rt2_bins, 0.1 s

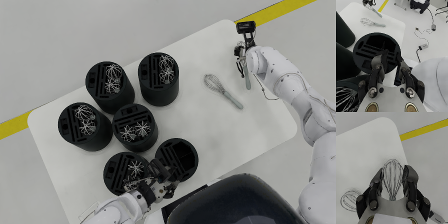R 569 -474 54, 56 -17 -81, -30 -95 0, 51. L 216 6 239, 15 -88 -45, -93 -27 23, 21. Camera 225 34 1227, 19 -9 -98, -42 -91 0

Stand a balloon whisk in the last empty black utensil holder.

0 120 137 143 132 127 138 234 128 128 128 128 128 128 210
